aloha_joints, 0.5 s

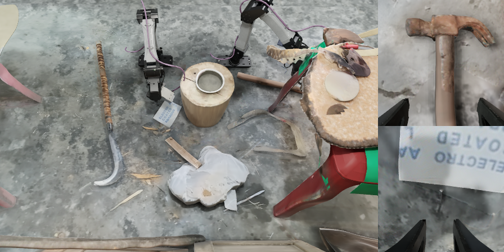R joints 6 97 61 -55 0 -64, 280 -201 68, -1 0 -100, 94 -33 -1, 24. L joints 60 91 59 -29 -7 -10, 174 567 116, 14 47 -87, 95 -31 -2, 62. Camera 1056 -48 1297, -45 1 -89, 0 100 1
[1.042, 1.586, 1.030, -0.514, -0.114, -0.177, 0.69, 0.102, 1.691, 1.071, -0.965, 0.003, -1.124, 0.27]

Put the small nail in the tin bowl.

[1.042, 1.586, 1.030, -0.514, -0.114, -0.177, 0.70, 0.091, 1.781, 0.968, -0.779, 0.003, -1.135, 0.21]
